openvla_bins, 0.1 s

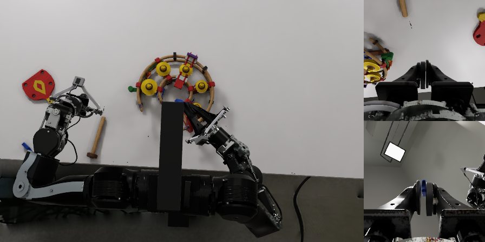R 16 -43 1322, -70 -71 -7, -65 61 45, 7. L -309 -71 1439, 12 -31 94, -96 -28 3, 0. Camera 1560, 0 -15 -99

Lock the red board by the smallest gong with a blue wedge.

128 128 128 128 128 128 0 128 128 128 128 128 128 0
